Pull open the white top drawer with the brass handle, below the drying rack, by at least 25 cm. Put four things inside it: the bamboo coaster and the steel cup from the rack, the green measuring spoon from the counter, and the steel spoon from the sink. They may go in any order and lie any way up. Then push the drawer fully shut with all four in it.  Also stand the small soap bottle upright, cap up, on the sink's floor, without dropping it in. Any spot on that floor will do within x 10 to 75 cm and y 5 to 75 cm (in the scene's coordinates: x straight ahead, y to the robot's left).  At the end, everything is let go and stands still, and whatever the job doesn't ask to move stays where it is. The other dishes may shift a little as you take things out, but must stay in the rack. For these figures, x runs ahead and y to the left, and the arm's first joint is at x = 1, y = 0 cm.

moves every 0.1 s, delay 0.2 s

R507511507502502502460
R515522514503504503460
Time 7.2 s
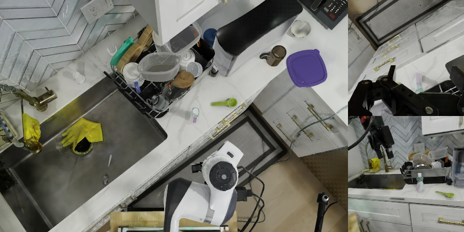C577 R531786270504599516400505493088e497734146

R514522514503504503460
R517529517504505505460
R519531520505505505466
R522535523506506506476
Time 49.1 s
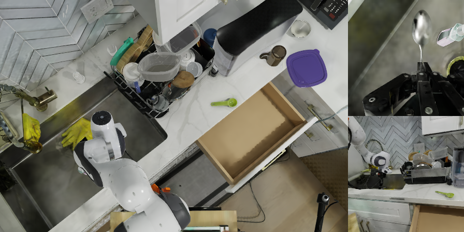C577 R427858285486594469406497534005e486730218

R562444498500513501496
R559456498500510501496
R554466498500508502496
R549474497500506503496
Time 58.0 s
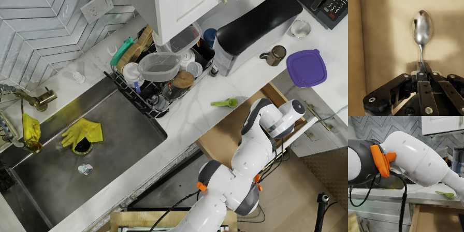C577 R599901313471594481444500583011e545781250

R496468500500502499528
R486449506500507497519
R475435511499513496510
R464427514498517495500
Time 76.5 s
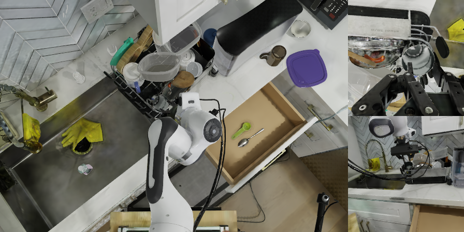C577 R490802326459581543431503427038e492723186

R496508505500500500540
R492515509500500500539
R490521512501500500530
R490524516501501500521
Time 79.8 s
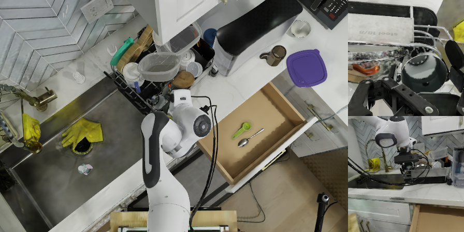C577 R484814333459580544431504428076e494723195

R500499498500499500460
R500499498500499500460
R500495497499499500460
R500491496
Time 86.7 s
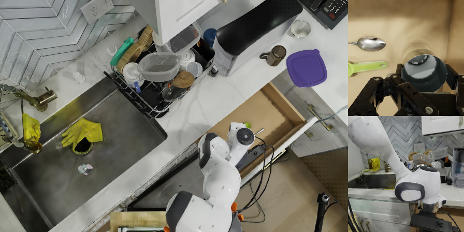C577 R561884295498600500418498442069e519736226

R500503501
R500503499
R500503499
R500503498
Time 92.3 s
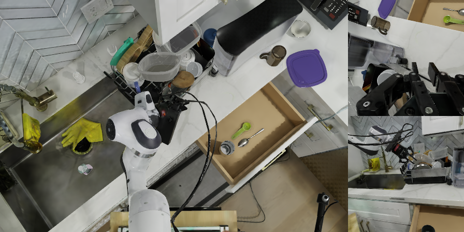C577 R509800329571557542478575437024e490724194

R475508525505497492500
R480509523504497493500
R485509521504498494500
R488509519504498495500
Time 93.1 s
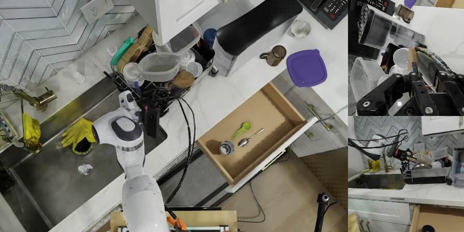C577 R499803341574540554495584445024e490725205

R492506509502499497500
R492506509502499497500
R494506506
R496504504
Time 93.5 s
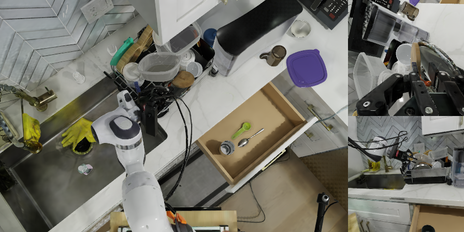C577 R497804343574536557499585448024e490726208

R497503502
R498502501
R498502501
R498502501
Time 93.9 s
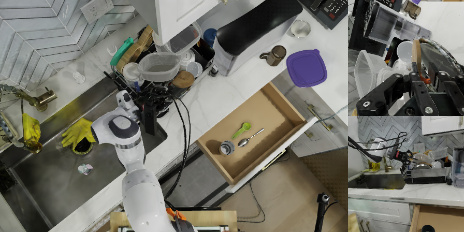C577 R497805344574535558500586448024e490726210

R498502501
R498502501
hold
hold
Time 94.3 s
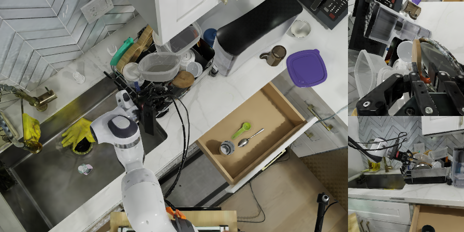C577 R496805344574535557500586448024e490727210

hold
hold
hold
R506502505
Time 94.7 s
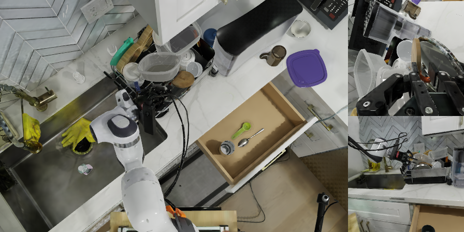C577 R496805345574535557500585448024e491727212

R511504510
R513505513499501500500
R515506514
R514506514
R512505512
R511505510
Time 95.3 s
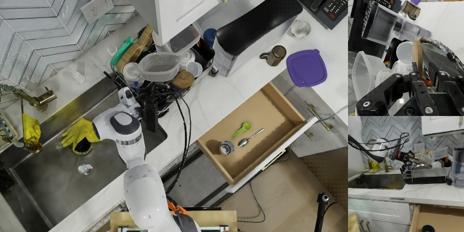C577 R500807348575535555499585448024e491728214

R509504510
R509504509
R509504509
R507504508
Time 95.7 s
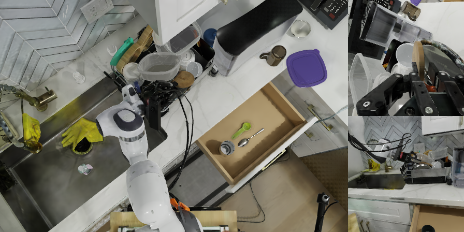C577 R502808349576535555499585447024e492728216

R505503507
R503502506
R502501505
R502501504
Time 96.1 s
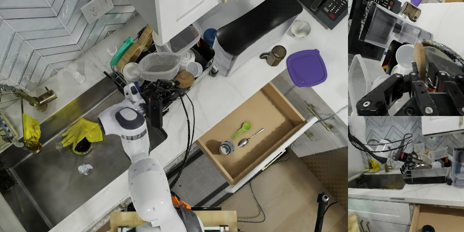C577 R503808350576535555499585447024e493729217

R501502503
R501502502
hold
hold
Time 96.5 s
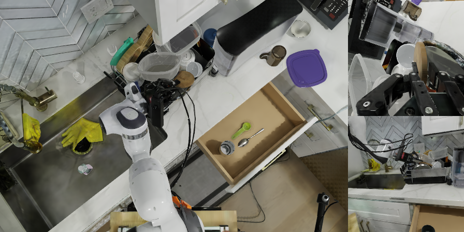C577 R504809351575535556499585448024e493729217

hold
hold
hold
R500500499500500500476
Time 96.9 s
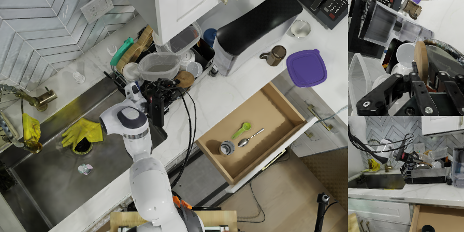C577 R504809352575535556499585447024e493729217

R500500499500500500476
R500500498500500500479
R500499498500500500488
R507492492500500500491
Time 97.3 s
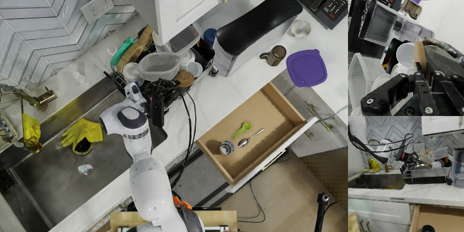C577 R504809352575536556499585447009e493729217

R514485487500500500491
R521477480500500500491
R526470474
R533469470501501500491
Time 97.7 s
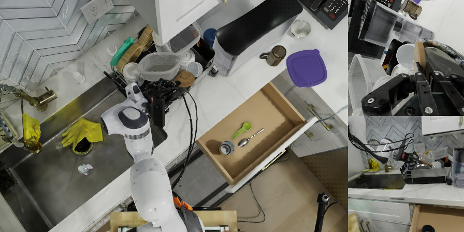C577 R506807351575536556498585448009e493728214

R537471467502502501491
R540476467502503501491
R543487470502504502491
R544497474502505502491
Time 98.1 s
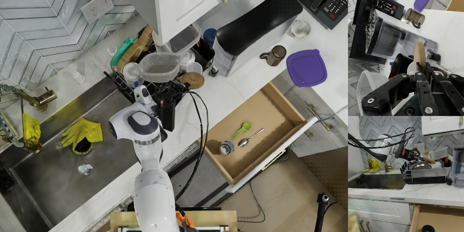C577 R516800346575534557497587451009e493725206

R545504479503505502491
R534504485503504502491
R534507487503503502491
R535509488503503502491
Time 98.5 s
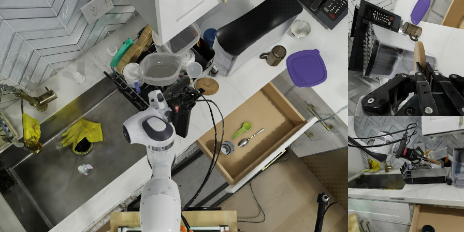C577 R530801340577535553493587452009e493724201

R539511488503504502491
R532509490503503501491
R532511491503503502491
R533514493503503502491
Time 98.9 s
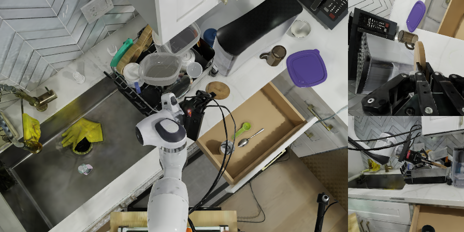C577 R541805337578536551490588453009e495724201

R538518493502503503491
R531516495502503502491
R532518496502503503491
R532520497502503503492
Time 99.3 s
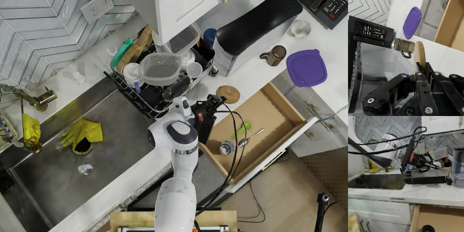C577 R551809334579537550487588455009e497724202

R537523496502503503491
R531518497501502502491
R531520499501502503491
R531521500502502503491
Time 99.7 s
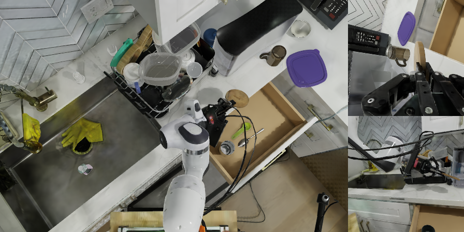C577 R561816332579539548483588456009e500725205

R535524502502502504492
R530519504502502503491
R531521506502502504491
R532523508502501504491
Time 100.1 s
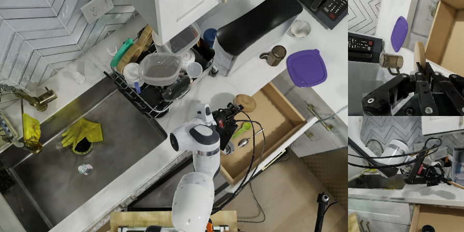C577 R571824329578542546479587456009e504726209

R535527508502501504491
R530522509502501503492
R529525510502501504491
R529528512503501505492
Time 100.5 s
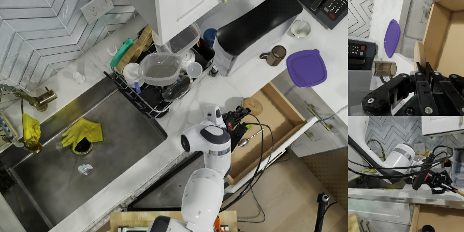C577 R579831328577545545476586456009e508728214

R531532512503501505492
R527526512502501504491
R527529513502501504492
R527531514503500505492
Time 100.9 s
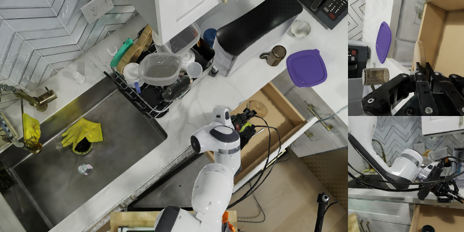C577 R588842327575549544470585457009e514732220

R529535515503500506492
R525529514503500505492
R524531515502500505491
R522534517503500505491
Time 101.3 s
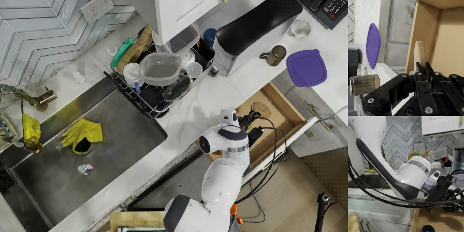C577 R593850328573552545466584458009e520736225

R523538518503500506491
R520532516503500505492
R520535517503500505492
R518537518503499506492
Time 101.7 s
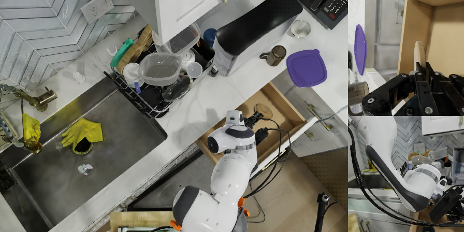C577 R599862329569556545461582458009e527742231

R518542519504499507492
R515534518503499505492
R513534517504500505492
R509532518504500505492
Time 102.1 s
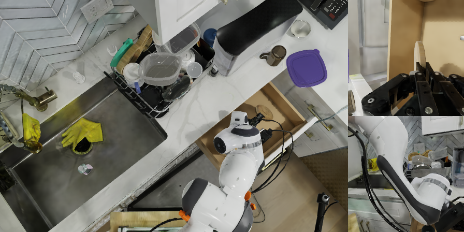C577 R603872330566559546457580459009e532748236

R507529517504499505492
R506526516504499505492
R506518515503499503492
R505514514503500502492
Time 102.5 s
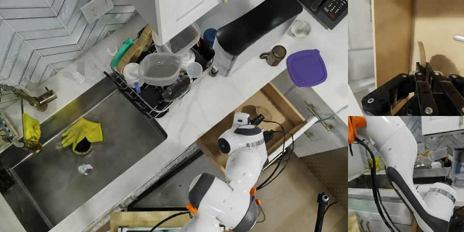C577 R604882331563562547453578460009e537755239

R504511513
R502510513
R502509512
R503508511
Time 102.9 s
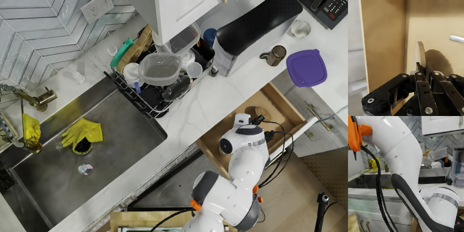C577 R605887332561563547451578460009e539758240

R503508511
R504508511
R504505511
R504502511503500499492
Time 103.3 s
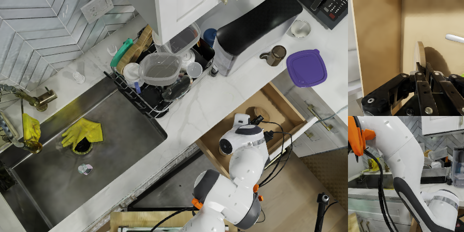C577 R604890332561564547451577459009e540760241

R504500510503501499492
R504500509503501499491
R504500509
R503500509
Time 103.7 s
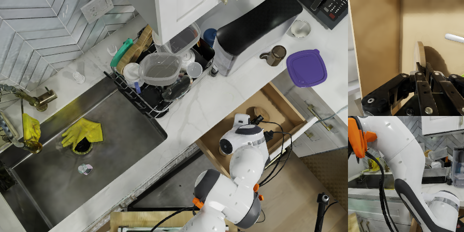C577 R605890333560564548451577460009e541761241

R503500508
R503500506
R502499503
R502499501
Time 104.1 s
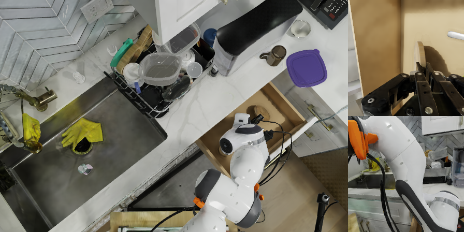C577 R605890334561563549451578461009e541762242

hold
hold
hold
hold
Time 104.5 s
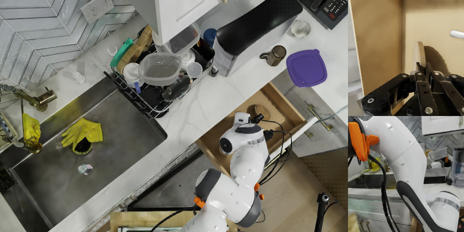C577 R606891335561562549451578462009e541763242

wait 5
R499499500499500499521
R499498499499500499521
R499498499499500499521
R498499499499500500512
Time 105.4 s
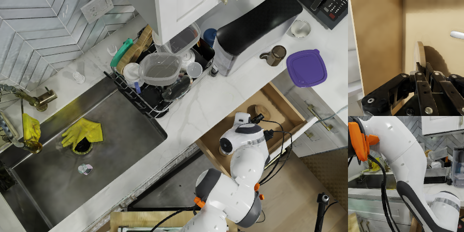C577 R606890335562562549451579462019e541763242

R492492494
R485485488
R482476479496500501500
R481468469494501502500
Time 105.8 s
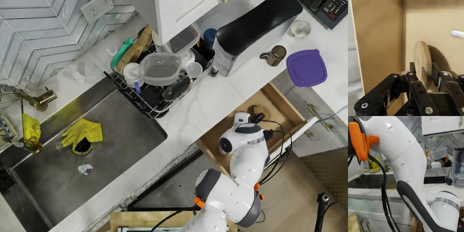C577 R605890335561562549451579462030e540761241

R484462459487504504500
R486459450480505505500
R488463452478506506500
R489472463483504506500
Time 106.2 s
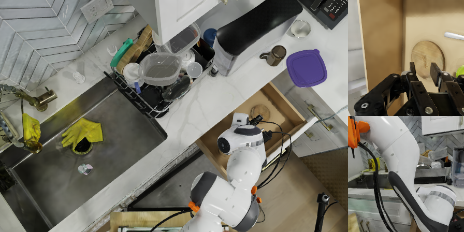C577 R602880326562569538447572455030e535752238

R488478466484503507500
R490487473488502506500
R491482461486502509500
R493474450484503512500
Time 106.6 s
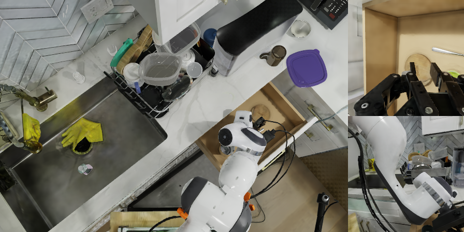C577 R600875319560576525441562449030e529745234

R494469443486502513500
R493466441489500513500
R491467441491499512500
R491476455494499509500
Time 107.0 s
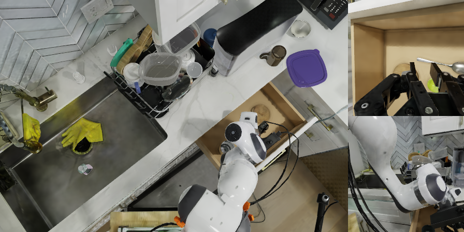C577 R600869307550586512432548444030e526739226

R489478458496499509500
R489479458497499510500
R490477454497499511500
R493480464498499507500
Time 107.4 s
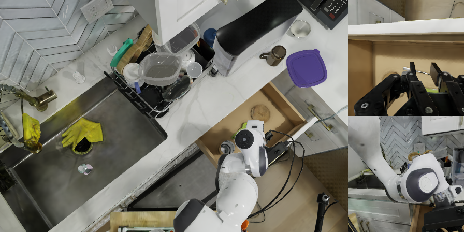C577 R598863293540592507427536442030e522732216

R493479462499498508500
R491480460499498509500
R491479455499498511500
R494481465500498508500
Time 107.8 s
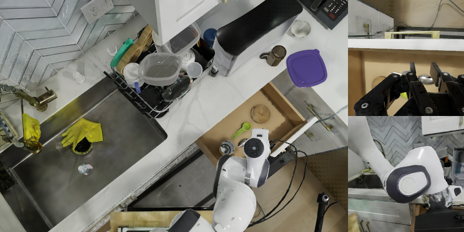C577 R597860284532595505424529441030e518729210

R493483463501498508500
R491487461501498510500
R491489454502498513500
R495489465502498509500
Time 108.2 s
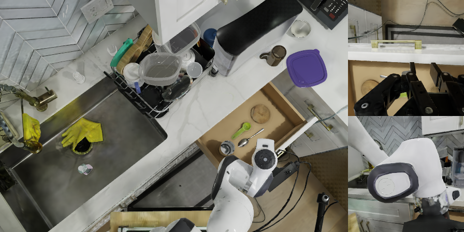C577 R594857272521598504422520440030e514726204

R495498467503498510500
R492508470503497511500
R490516470503497513500
R495512477503498509500
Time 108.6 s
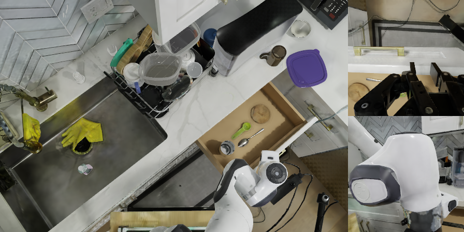C577 R591859260507600505421509439030e511725200

R499514487503499507500
R501516496502499505500
R501518500502499504500
R503518501502499504500
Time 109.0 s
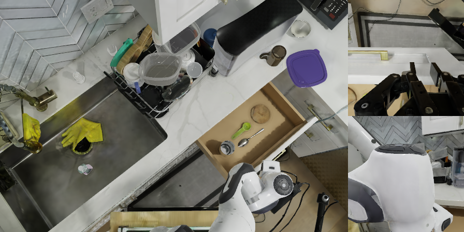C577 R588863255499600506421503439030e513725201

R505515502502499503500
R508511503503499502500
R510509504503499501500
R512507505503500500500
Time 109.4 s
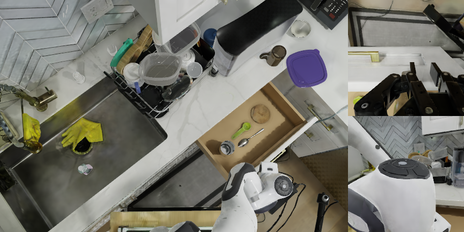C577 R585868254494600505421499438030e515726203

R513507505503500500500
R514507506503500499500
R515505506503500499500
R516502506503500498500
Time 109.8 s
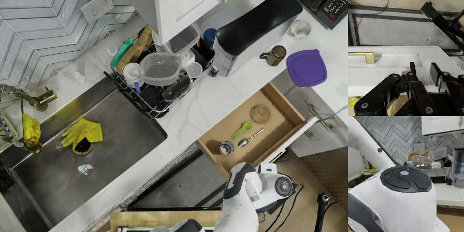C577 R584871254492599505422497438030e517727204

R516500506503500498500
R516499506503500497500
R516499506503500497500
R516499506503500497500
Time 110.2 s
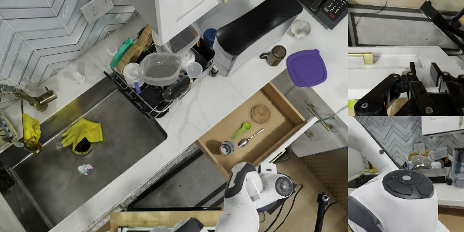C577 R584872254491599505422496438030e518727204

R513499505503500498500
R509500503
R505501501
hold
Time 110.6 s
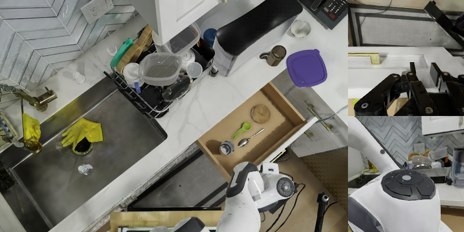C577 R587871255493599508422500438030e519728205

hold
hold
hold
hold
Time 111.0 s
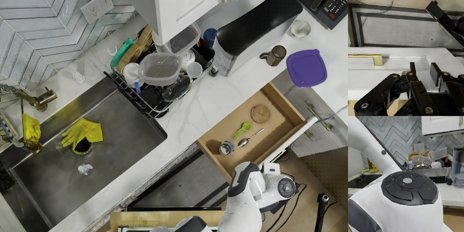C577 R588872256493599508422500438030e520728205

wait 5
R493499508501500501500
R486499515
R479499525503500503500
R473500532504500504500
R469500537506500505500
R463500544507500507500
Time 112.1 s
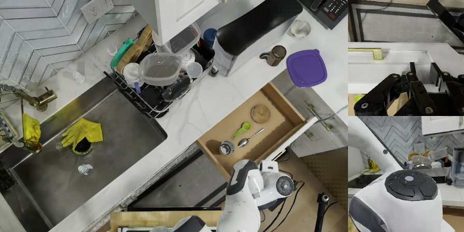C577 R585872260492599511421500438031e519728206

R461500546508499507500
R460501547508499508500
R460501547509499508500
R462502545509499509500
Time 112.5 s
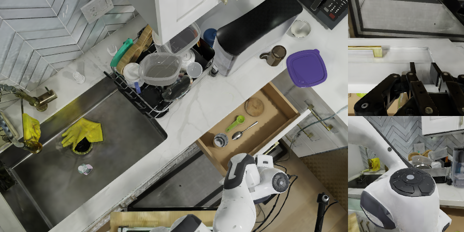C577 R575872272486597520421501438030e518728208

R463503545509499509500
R463503545509499510500
R463503545509499510500
R462503546509499511500
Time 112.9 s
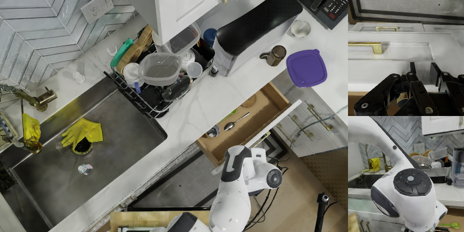C577 R567872282480594529421502439030e518729210

R461503548510498511500
R461503547510498511500
R461503547509498511500
R462503546509498511500
